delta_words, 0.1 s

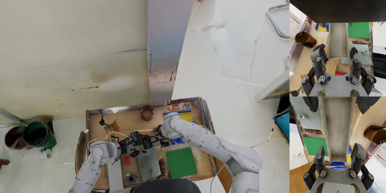R 80 1149 224, -21 98 -5, -30 -1 95, 88. L -12 1148 193, 81 52 26, 30 1 -95, 72. Camera 1280, 0 93 38, 100 0 0

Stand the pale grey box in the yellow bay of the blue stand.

R tipaway 0 close 5 L right 0 tipaway 0 close 2
